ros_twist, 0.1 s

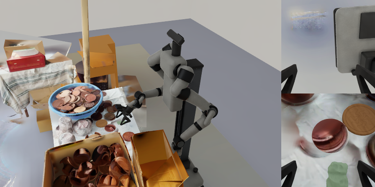R 413 -69 56, 70 8 -70, 11 -99 -1, 89. L 123 295 -167, 9 -1 -100, -8 -100 0, 89. Base. Camera 706 1310 1256, -26 -78 -56, -95 32 0

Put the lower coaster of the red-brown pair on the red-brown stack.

right_twist: {linear: {x: 0.001, y: 0.014, z: -0.027}, angular: {x: 0.03, y: 0.04, z: 0.01}}
right_gripper: {position: 0.090}
left_twist: {linear: {x: 0.000, y: 0.000, z: 0.000}, angular: {x: 0.00, y: 0.00, z: 0.00}}
left_gripper: {position: 0.089}
cmd_vel: {linear: {x: 0.000, y: 0.000}, angular: {z: 0.00}}
